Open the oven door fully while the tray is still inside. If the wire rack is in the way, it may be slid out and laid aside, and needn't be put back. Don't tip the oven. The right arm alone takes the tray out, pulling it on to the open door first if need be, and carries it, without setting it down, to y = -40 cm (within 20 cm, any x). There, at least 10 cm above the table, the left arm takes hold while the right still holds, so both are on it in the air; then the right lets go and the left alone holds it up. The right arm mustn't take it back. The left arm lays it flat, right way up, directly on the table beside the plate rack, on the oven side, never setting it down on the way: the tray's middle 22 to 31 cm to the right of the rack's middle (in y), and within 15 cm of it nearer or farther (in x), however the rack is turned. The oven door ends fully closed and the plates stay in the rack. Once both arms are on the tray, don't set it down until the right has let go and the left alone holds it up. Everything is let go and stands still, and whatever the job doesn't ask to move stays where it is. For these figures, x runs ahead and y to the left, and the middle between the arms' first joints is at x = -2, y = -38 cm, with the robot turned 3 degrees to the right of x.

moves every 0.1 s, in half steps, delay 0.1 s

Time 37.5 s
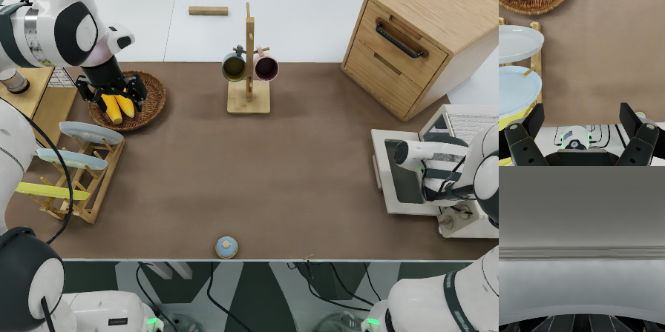C562 R693728367593536499501499600000e615609295 L422667378504600491600496498088e414603264

R501510511
R501510511
R502510510
R499508507
R499508504
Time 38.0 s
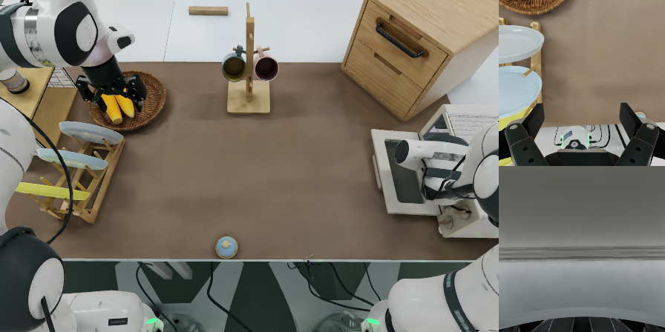C562 R693729368593537499501499600000e615609296 L422667378504600491600496498088e414603264

R497508500
R497508500
R497508500
R497508500
R497508500
R496508499
R496506499
R496506499
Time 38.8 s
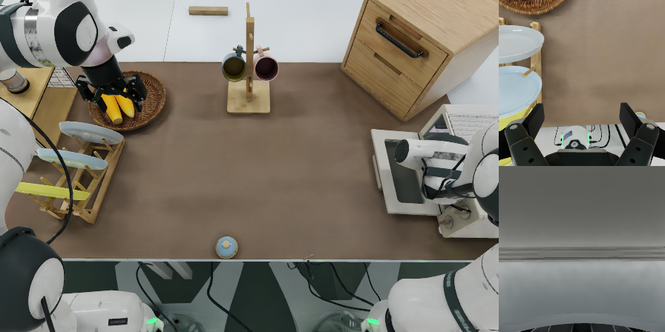C562 R693729368593537499501499600000e615610296 L422667378504600491600496498088e414603264

R496506499
R489506498
R481506497499500504500
R473506494
R466506493499500507500
R458504492499500510500
R453504490499502513500
R448504489498502514500
